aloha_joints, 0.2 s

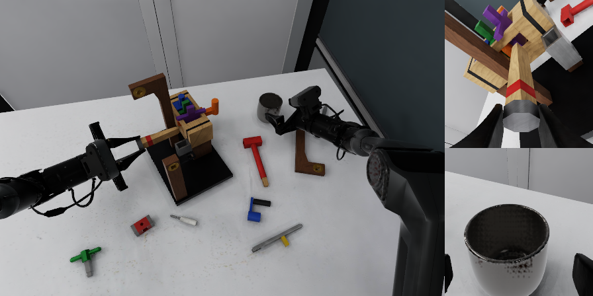R joints -15 144 -89 -66 -48 44, 599 -312 65, 82 45 -36, 48 -88 0, 89. L joints -5 128 -72 68 -56 1, 494 87 117, 52 -82 -25, -67 -22 -71, 28. Camera 81 -54 646, 57 -9 -81, -16 -99 0
[-0.081, 2.228, -1.255, 1.187, -0.981, 0.009, 0.27, -0.259, 2.514, -1.558, -1.145, -0.832, 0.768, 0.85]

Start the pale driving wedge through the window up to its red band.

[-0.081, 2.228, -1.255, 1.187, -0.981, 0.009, 0.00, -0.259, 2.520, -1.554, -1.134, -0.856, 0.753, 0.86]
